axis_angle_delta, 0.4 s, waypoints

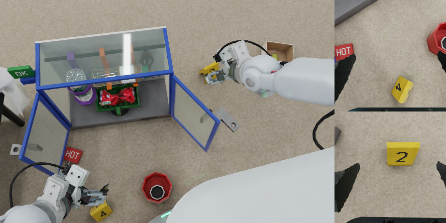R 583 -235 130, 52 14 -84, 26 -97 0, 95. L 316 227 201, 43 -38 -82, -67 -74 0, 100. Camera 103 66 1172, 34 -9 -94, -25 -97 0

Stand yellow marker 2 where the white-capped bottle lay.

right position: 1.5 -0.3 -0.1; rotation: 0.14 0.44 -0.89 1.3; gripper: 9.5
left position: 0.0 0.0 0.0; rotation: -0.39 0.92 -0.04 0.1; gripper: 10.1
